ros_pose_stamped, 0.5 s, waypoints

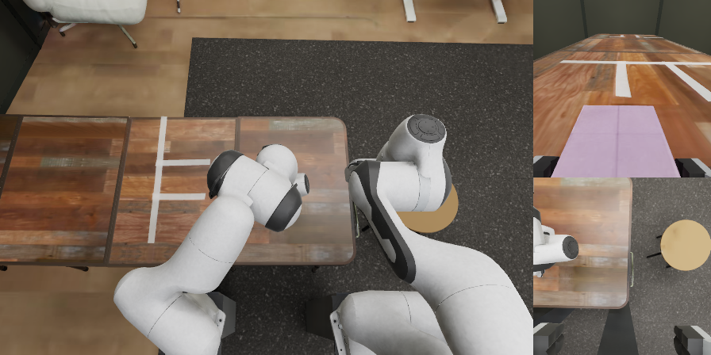R 325 -251 444, 0 -1 -100, 2 -100 1, 78. L 418 145 19, 0 87 -50, 100 0 -1, 78. Camera 0 50 1314, 36 -1 -93, 1 -100 1
right_pose: {position: {x: 0.3246, y: -0.2512, z: 0.4441}, orientation: {x: 1.000, y: 0.009, z: -0.001, w: 0.005}}
right_gripper: {position: 0.0778}
left_pose: {position: {x: 0.4183, y: 0.1452, z: 0.0191}, orientation: {x: -0.615, y: -0.610, z: -0.350, w: 0.356}}
left_gripper: {position: 0.0780}

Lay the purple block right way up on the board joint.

left_pose: {position: {x: 0.4191, y: 0.1059, z: 0.0573}, orientation: {x: -0.612, y: -0.614, z: -0.348, w: 0.356}}
left_gripper: {position: 0.0776}
